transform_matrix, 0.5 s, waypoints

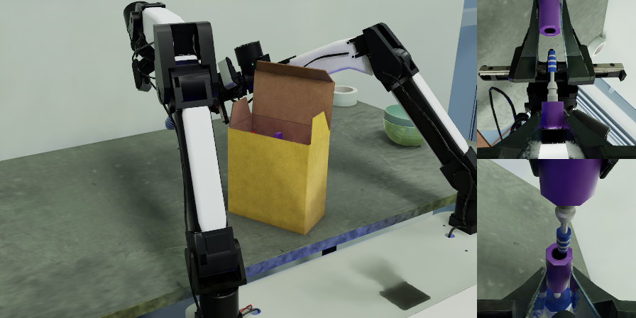R 526 82 200, 44 85 -28, 75 -18 63, 17. L 459 78 278, 27 -80 -54, 74 -18 64, 16. Camera -640 667 592, 78 -49 -38, -53 -85 0
right matrix: -0.488 0.752 0.444 0.526 0.495 -0.181 0.850 0.082 0.719 0.634 -0.284 0.200; gripper: 0.017
left matrix: 0.613 0.742 0.270 0.459 0.573 -0.183 -0.799 0.078 -0.544 0.644 -0.538 0.278; gripper: 0.016

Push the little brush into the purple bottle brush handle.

right matrix: -0.494 0.750 0.440 0.526 0.493 -0.176 0.852 0.082 0.717 0.638 -0.283 0.201; gripper: 0.000
left matrix: 0.618 0.739 0.267 0.462 0.570 -0.187 -0.800 0.084 -0.542 0.647 -0.537 0.274; gripper: 0.000
